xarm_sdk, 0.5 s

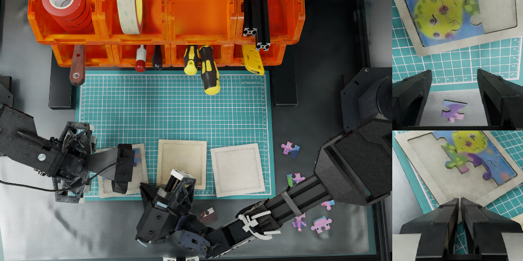R -164 76 18, 52 67 -53, 85 -46 26, 0. L -114 201 38, 3 1 -100, -99 11 -2, 41. Camera -186 -10 790, 19 -3 -98, -2 -100 3
right.set_servo_cartesian([-163.9, 75.6, 18.4, 153.4, -53.9, 83.9])
right.set_gripper_position(0)
left.set_servo_cartesian([-114.4, 200.7, 37.7, -178.6, 0.9, -96.1])
left.set_gripper_position(620)

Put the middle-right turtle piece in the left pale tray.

right.set_servo_cartesian([-166.8, 72.7, 13.7, 153.8, -53.0, 84.0])
left.set_servo_cartesian([-105.1, 254.6, 27.7, -179.4, 1.2, -103.3])
left.set_gripper_position(622)
